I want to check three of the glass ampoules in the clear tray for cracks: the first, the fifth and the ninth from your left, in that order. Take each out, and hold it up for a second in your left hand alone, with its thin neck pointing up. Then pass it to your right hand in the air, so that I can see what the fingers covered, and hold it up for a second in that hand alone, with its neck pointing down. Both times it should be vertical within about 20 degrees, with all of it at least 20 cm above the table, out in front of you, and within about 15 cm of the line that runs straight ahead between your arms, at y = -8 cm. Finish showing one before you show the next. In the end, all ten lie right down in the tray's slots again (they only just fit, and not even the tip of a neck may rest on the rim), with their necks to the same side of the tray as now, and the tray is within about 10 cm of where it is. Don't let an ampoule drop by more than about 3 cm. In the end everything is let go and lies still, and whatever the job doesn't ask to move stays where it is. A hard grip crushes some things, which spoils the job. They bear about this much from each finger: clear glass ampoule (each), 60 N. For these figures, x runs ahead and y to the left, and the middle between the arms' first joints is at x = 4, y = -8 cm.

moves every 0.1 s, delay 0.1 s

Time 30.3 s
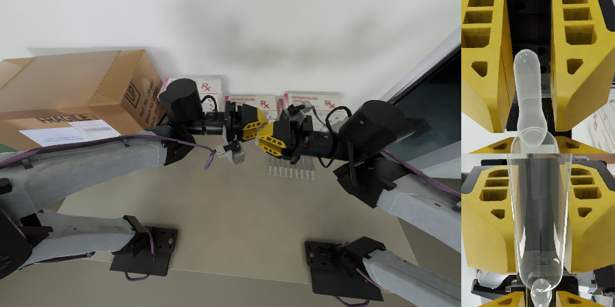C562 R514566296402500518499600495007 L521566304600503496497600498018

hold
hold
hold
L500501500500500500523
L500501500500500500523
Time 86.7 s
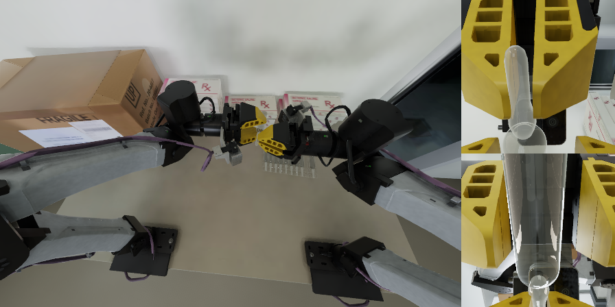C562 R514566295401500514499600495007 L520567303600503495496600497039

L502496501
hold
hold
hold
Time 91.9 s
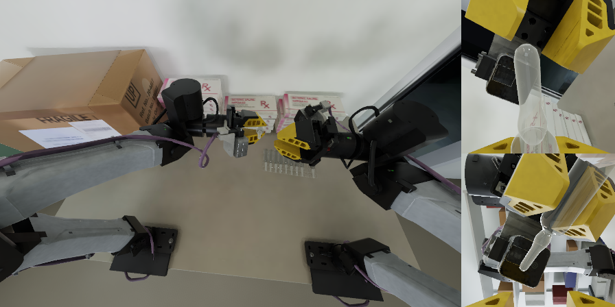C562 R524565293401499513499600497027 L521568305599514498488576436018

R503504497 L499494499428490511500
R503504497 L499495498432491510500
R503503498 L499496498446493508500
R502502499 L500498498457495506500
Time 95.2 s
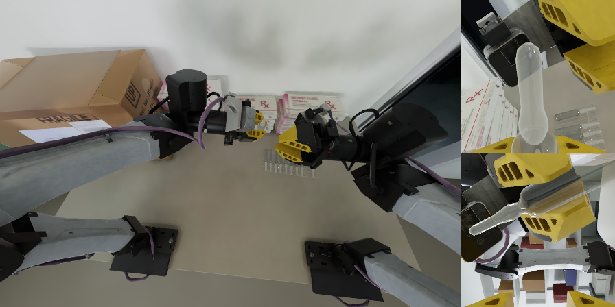C562 R524566292401500513499600495027 L521569305598517497488557419018

R495499501 L498490499576507486500
R494500502 L498493498571506487500
R492499503 L499495498556505490500
R490499503 L498501498543504493500
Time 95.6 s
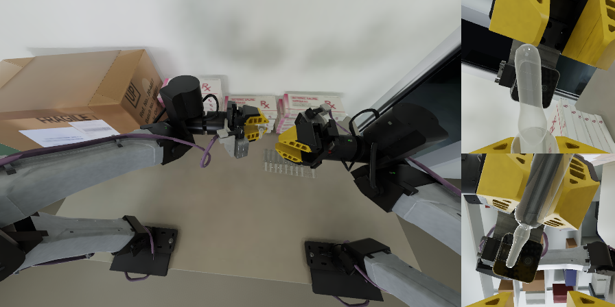C562 R524566292401500513499600496027 L521566304600507497493594468018

R489499504 L497503499527502496500
R489499506 L497506499515501498500
R488498507 L497508500507500500500
R487496507 L497510500
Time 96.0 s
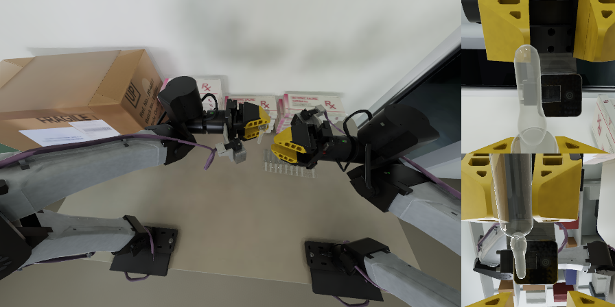C562 R521567292401501512500600494027 L522563303600501494499600498018

R485494508 L497512501
R484492509502502501500 L497512501498498502500
R483491510 L497510501498498502500
R483491510 L498506501
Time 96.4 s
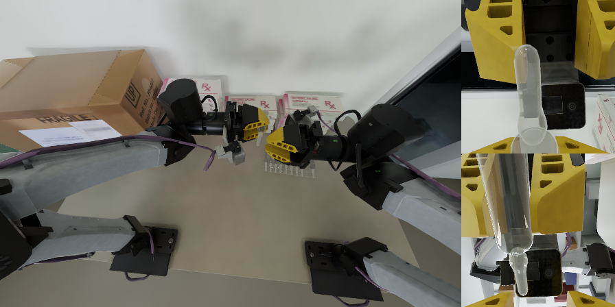C562 R518568293401501512500600494027 L521566303600502494498600499018

R486491509 L499501502
R489491508
R492492506
R494492506
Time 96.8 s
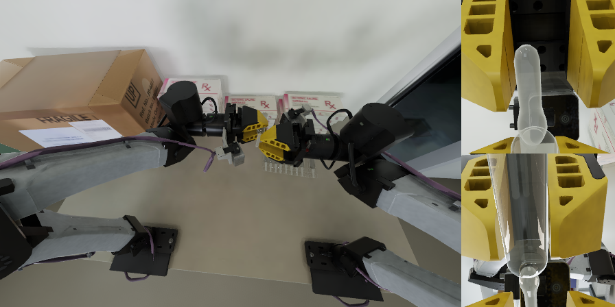C562 R515568294401501513500600494027 L521566303600502495497600498018

R495492505
R495492504
R495492504
R495492504
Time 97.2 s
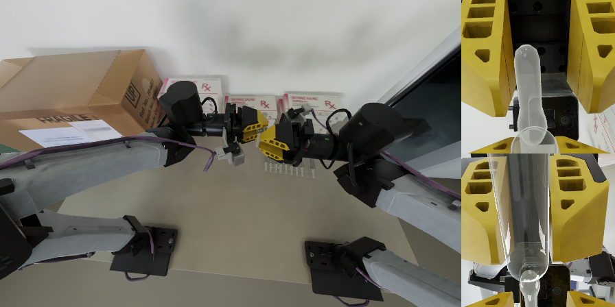C562 R515567294401501514500600495027 L521567303600503495497600498018

R496493503
R498497502
hold
hold
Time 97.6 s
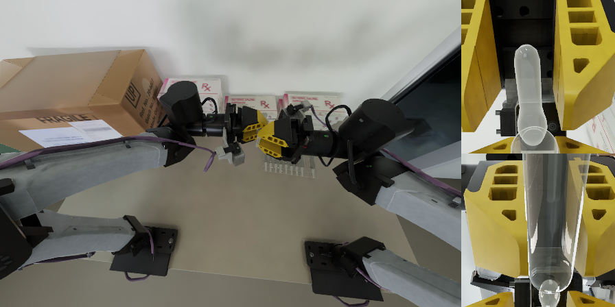C562 R514566295401500514499600496027 L521567303600503495497600498018

hold
hold
hold
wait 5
R499501499500500500478
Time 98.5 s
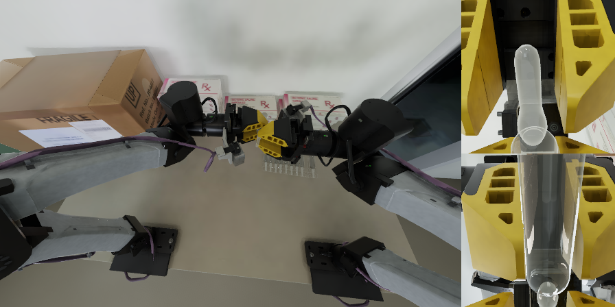C562 R514566295401500514499600495027 L521567303600503495497600498018

R499502498500500500478
R499502498500500500490
R500501498 L501502500
R500501498 L501502500
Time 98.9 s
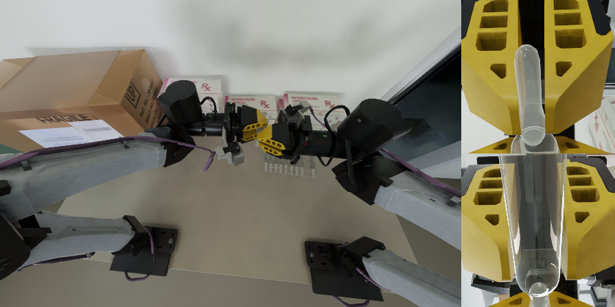C562 R513566295401500514499600495007 L521566303600502496498600498018

R500501498 L501502500
R500501498 L501502500
R500501498 L501502500
R500501498
R500501498
R500501498
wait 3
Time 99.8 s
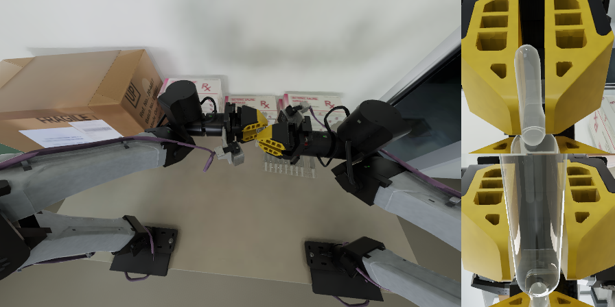C562 R513566295401500514499600495007 L521566303600503495497600498018

hold
hold
hold
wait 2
L500501501500500500523
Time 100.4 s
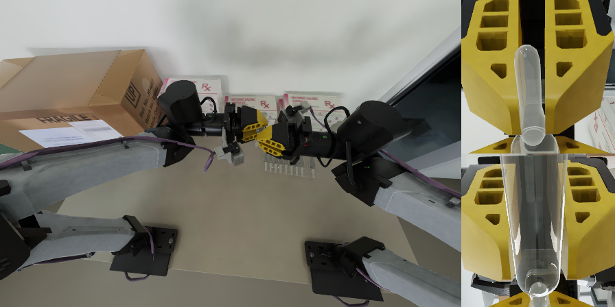C562 R513566295401500515499600495007 L521566303600503495497600498018

L500501501500500500523
L500501501500500500515
hold
R501501501
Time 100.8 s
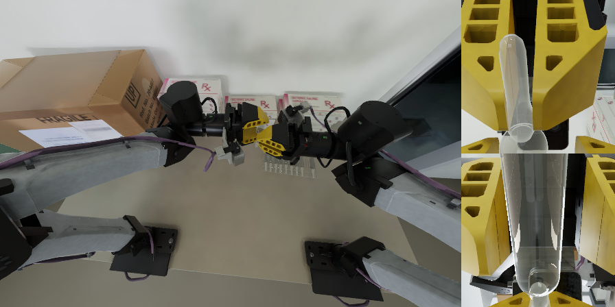C562 R513566295401500514499600496007 L521567303600503495497600498039

R501502501 L500498499
R501501501 L492498500
R501501501 L483498500
R501502501 L472499500
L463496498
R500501501506500498500 L462492494502503499500
R500500501512499497500 L463491492502504499500
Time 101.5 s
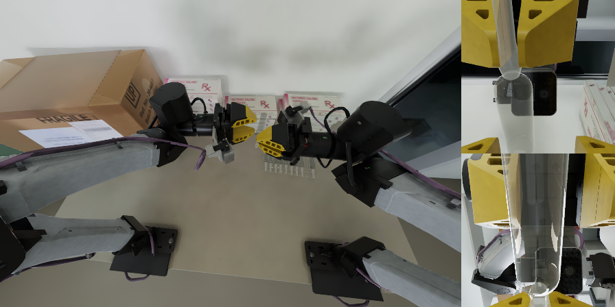C562 R513566294401500514499600496007 L513568306600504499496600496039

R500500501528498494500 L471493490501505499500
R500498501541497491500 L477496489501505500500
R500496502556496489500 L485497489500505500500
R500494502567495487500 L490497489500504500500
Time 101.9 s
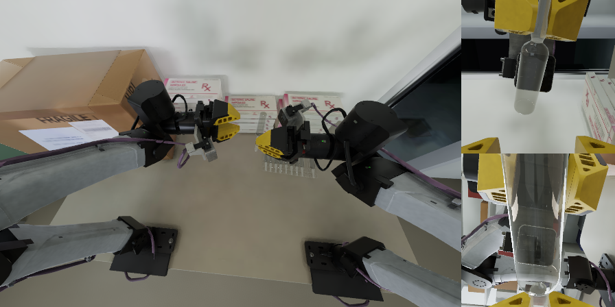C562 R513568294401503512506598520007 L504567307600503499497600497039

R500495502573494486500 L494497490501504500500
R501496502576494485500 L495497491501503500500
R501496501572495486500 L496497492
R502497501568495486500 L496497493
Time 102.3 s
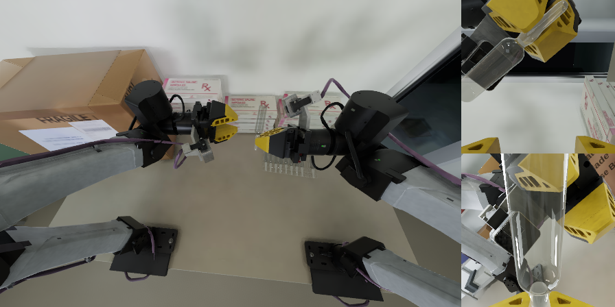C562 R513568294401510510514555582007 L503567306600503497497600497039

R501497502554497489500 L496496493
R501497503542498491500 L497497494
R501497503527499494500 L498498496
R500495503516500497500
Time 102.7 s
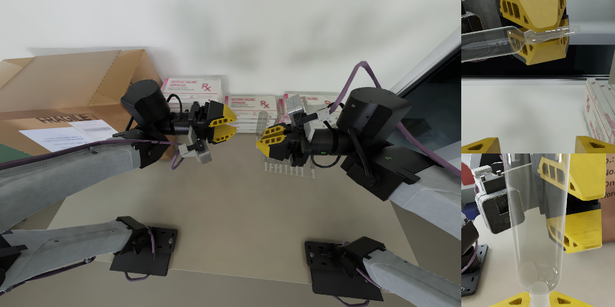C562 R514569294402514512514516598007 L502566305600502496497600498039

R500493503509500499500
R500492503505501500500
R500492503503501500500
R500492503
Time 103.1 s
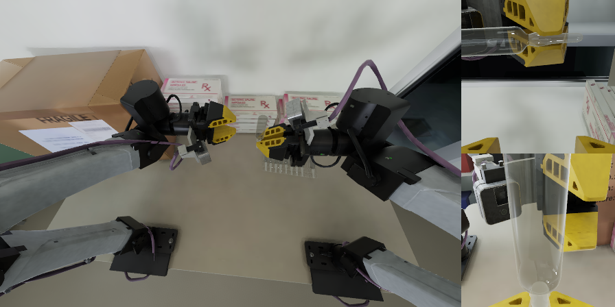C562 R514569294402515512513506599007 L502566304600503495497600498039

R500492502
R500495501
hold
hold
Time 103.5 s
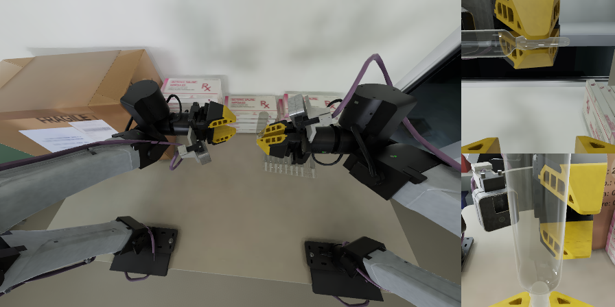C562 R514567294402515513514504599007 L502566304600503495497600498039

hold
hold
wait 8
R507503501496503497500
R514506502492506494500
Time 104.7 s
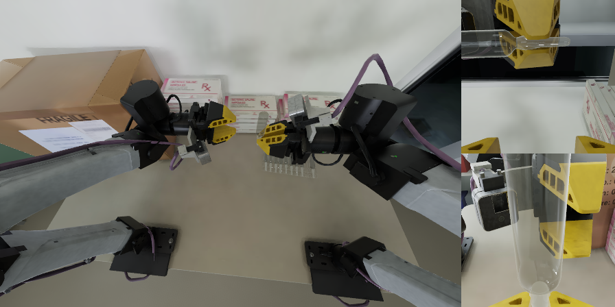C562 R514567294402516514515505599007 L502566304600503495497600498039

R531514504483513488500
R546523505476519482500
R561538506466526474500
R568552502457530469500
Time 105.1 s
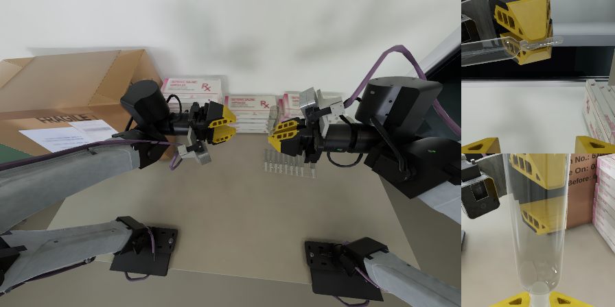C562 R525568298409530527533518593007 L502566304600503495497600498039

R572567498448535464500
R574579493442538462500
R573587490438540460500
R572587487437542460500
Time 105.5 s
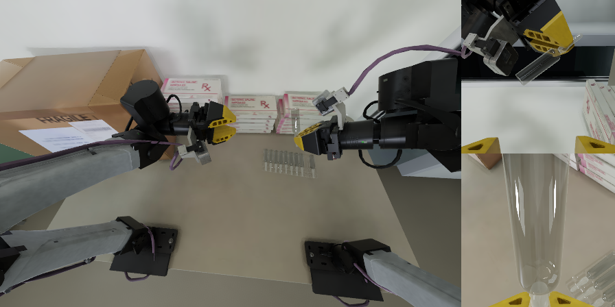C562 R545584301437571532572537559007 L502566304600503495497600498039

R566582485441542461500
R561576484445541462500
R552567484453537465500
R545559486459533468500
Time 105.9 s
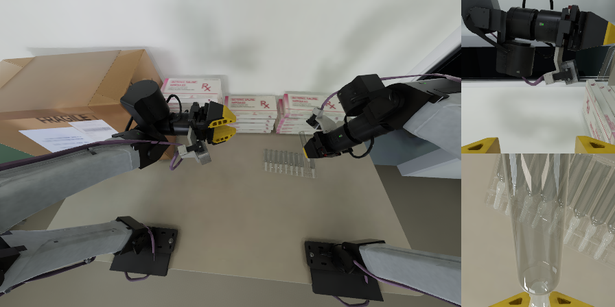C562 R561608302476597501597524508007 L502566304600503495497600498039

R536550486469525476500
R530542487477519482500
R523533487485512488500
R518528488490507493500
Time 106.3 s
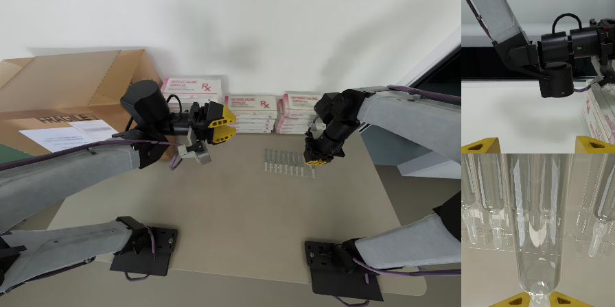C562 R569621301493598481599505484007 L502566304600503495497600498039

R513524488492504496500
R510522487492503497500
R508518486492502498500
R506515486493501498500
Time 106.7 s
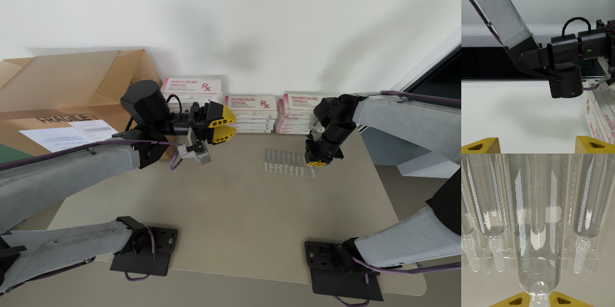C562 R571625302494598481598502482007 L502566304600503495497600498039

R506512485492501498500
R506511484492501498500
R505510484492501499500
R505510484492501499500
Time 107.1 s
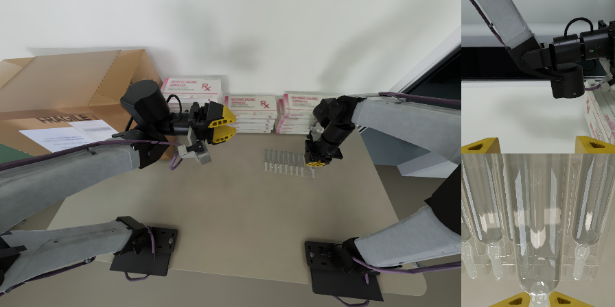C562 R572626302495598481598502482007 L502566304600503495497600498039

R504509485492501499500
R503505489494501499500
R502501493496500499500
R501499495
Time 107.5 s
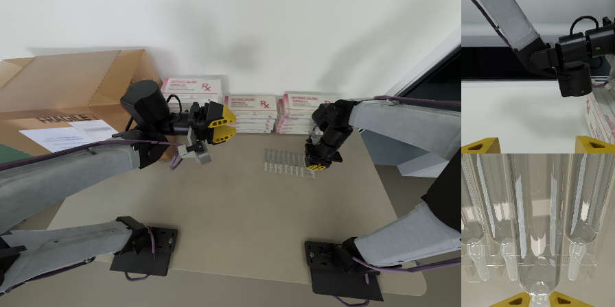C562 R573628299495597476598500481007 L502566304600503495497600498039

R500499497
R500499498
hold
hold
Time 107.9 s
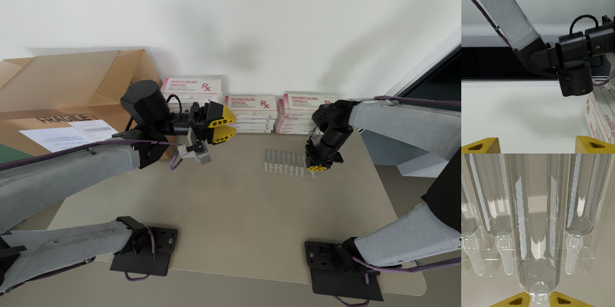C562 R573628299496597475598499481007 L502566304600503495497600498039

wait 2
R500504500
R500508499
R500510500
R500511502
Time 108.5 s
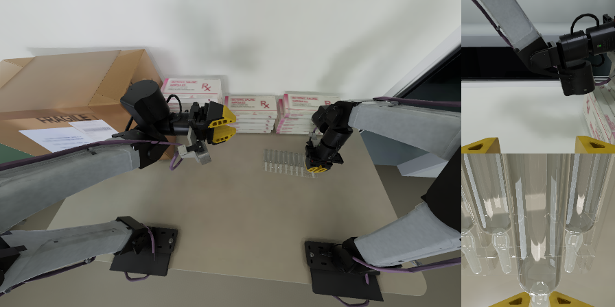C562 R573629297496596473598499481007 L502566304600503495497600498039

R499510505
R499509505503501501500
R500509506503501501500
R499508506
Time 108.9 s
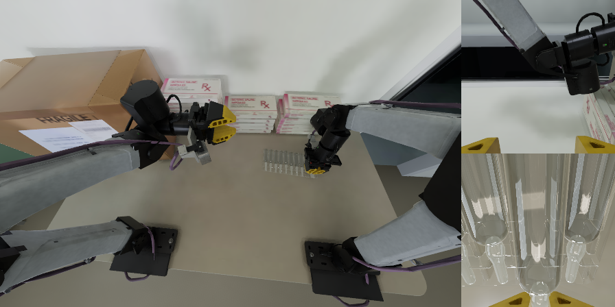C562 R573631297496596473598499481007 L502566304600503495497600498039

R499508507
R499507507
R500507509
R501506510
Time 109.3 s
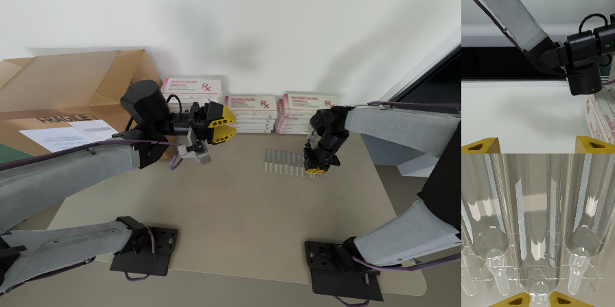C562 R573633298495596473598499480007 L502566304600503495497600498039

R501504512
R501501515
R501501514504500500500
R501501512504499500500
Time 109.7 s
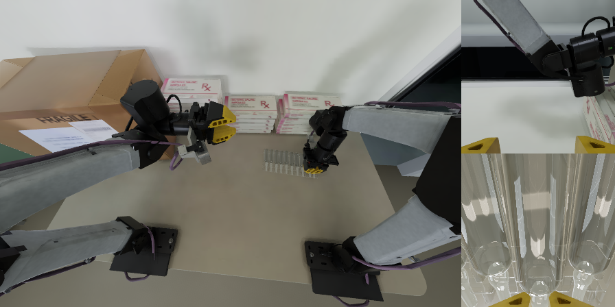C562 R573634299495596472598499480007 L502566304600503495497600498039

R500503510506499500500
R500505510507499499500
R500506508509499499500
R500507507510499499500
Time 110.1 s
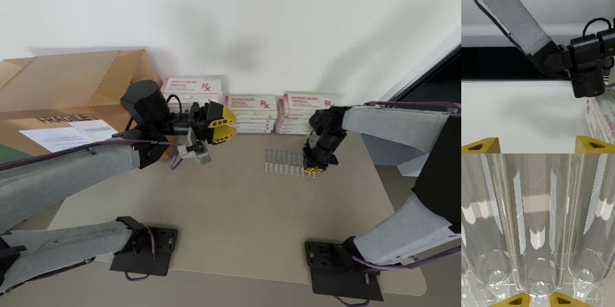C562 R573635299495596474598499480007 L502566304600503495497600498039

R500504507509499499500
R500502508507500499500
R500501508505500499500
R500500508505500499500
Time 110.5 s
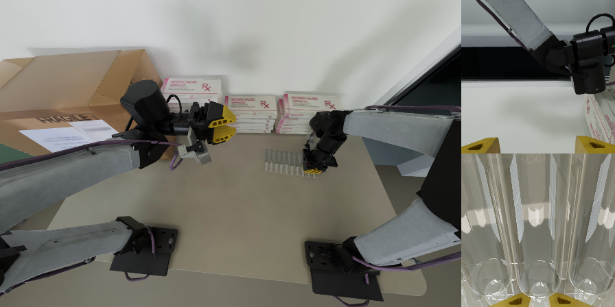C562 R573636299495597478598500480007 L502566304600503495497600498039

R500500508505499499500
R500500507505499499500
R500500507504500499500
R501499506504500499500
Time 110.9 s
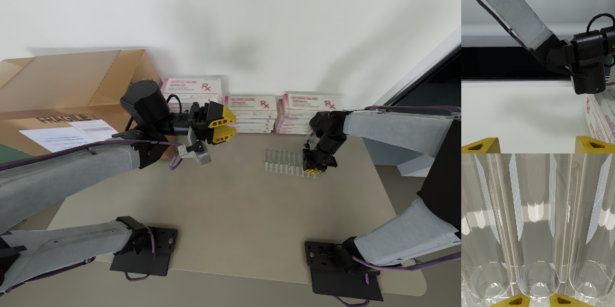C562 R574636299496598478598500480007 L502566304600503495497600498039

R501499506503500499500
R501499506
R500499504
R499499502
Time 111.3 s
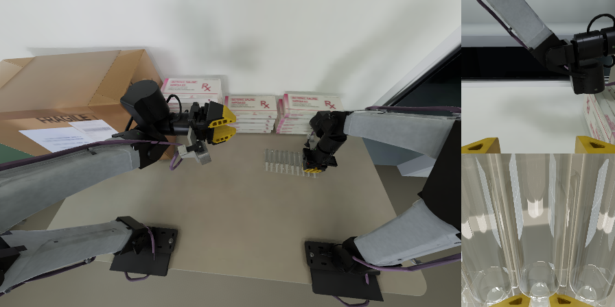C562 R574636301497598481598499480007 L502566304600503495497600498039

R499499502
R499498500501500501506
R499498498501500501506
R499497498500500501505
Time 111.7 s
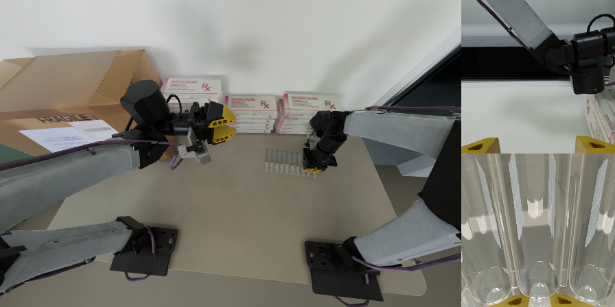C562 R574637302497598483598499480012 L502566304600503495497600498039

R498497495
R498490494
R498482495
R497478495498500501500
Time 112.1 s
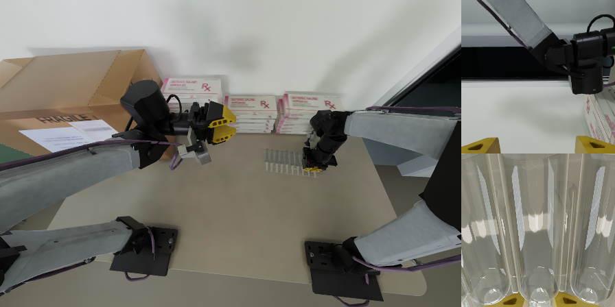C562 R574636302497599483598499480012 L502566304600503495497600498039

R497475495
R495470493501500501500
R492465492504499500500
R485458493509499499500
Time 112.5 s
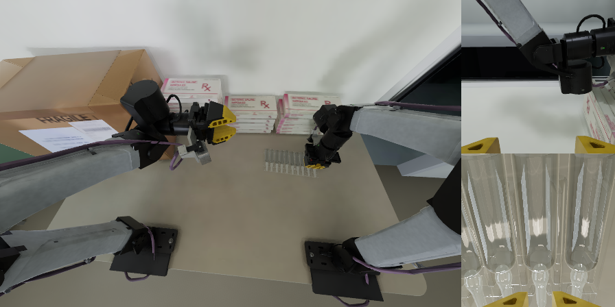C562 R574629303498599489598500479012 L502566304600503495497600498039

R479455495512499499500
R472459496514500498500
R469465496515501498500
R469473497515502497500
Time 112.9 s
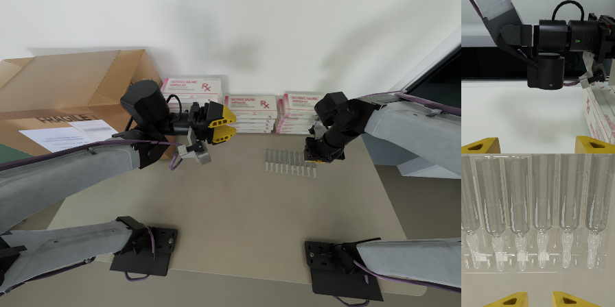C562 R565615304501600508598501482012 L502566304600503495497600498039

R470480499515503497500
R478489499511504498500
R485494500508504498500
R494498500504504499500
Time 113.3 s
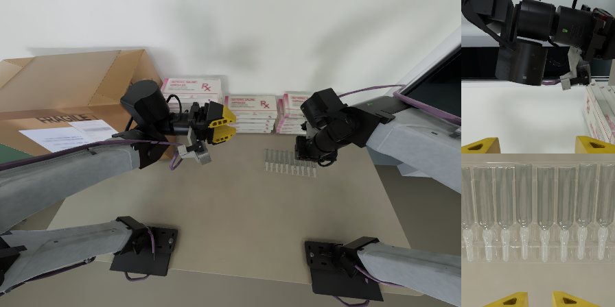C562 R557609304503597522598501482012 L502566304600503495497600498039

R498499499502502499500
R500501498
R500501496
R500501496
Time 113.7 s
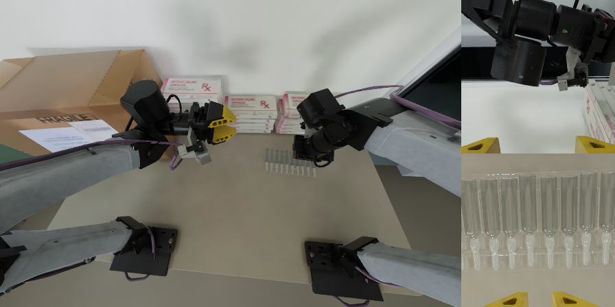C562 R556609305504597525598501480012 L502566304600503495497600498039

R500501495
R500501496
R500501496
R499501497
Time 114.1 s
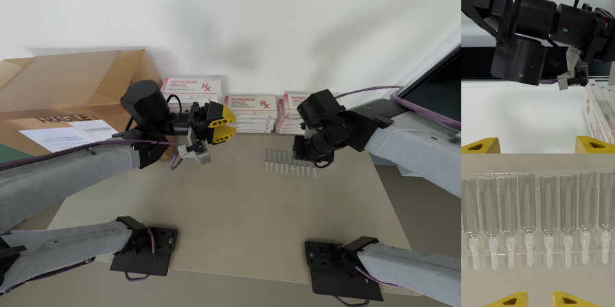C562 R556609304505597525598501480012 L502566304600503495497600498039

R499500497
R500500498
hold
hold
R500500500500500501528
